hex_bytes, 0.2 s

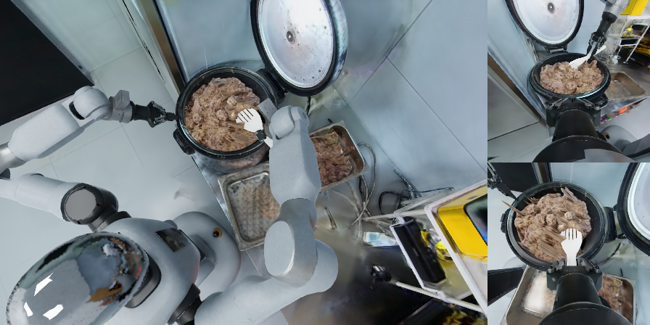R 70 926 375, -17 93 32, 80 -6 59, 36. L -242 930 431, 76 63 16, 20 1 -98, 0. Camera 1219, 0 96 27, 100 0 0

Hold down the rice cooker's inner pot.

84E8048217F08257EBFFF800800800800800800FFF
